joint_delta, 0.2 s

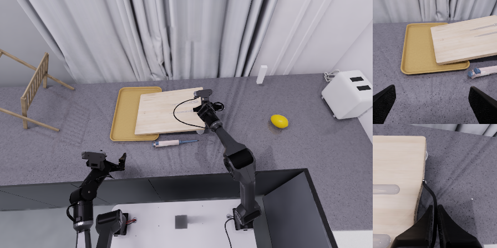R joints 22 116 -100 -34 45 37, 531 -167 84, 67 -12 -73, -2 -99 15, 6. L joints 12 38 -36 -33 38 38, 240 273 163, 86 -14 -50, -17 -99 -1, 99. Camera -100 -40 950, 52 -1 -86, -4 -100 -1

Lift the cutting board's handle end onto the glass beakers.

R488495523491466505494 L500500500500500500501
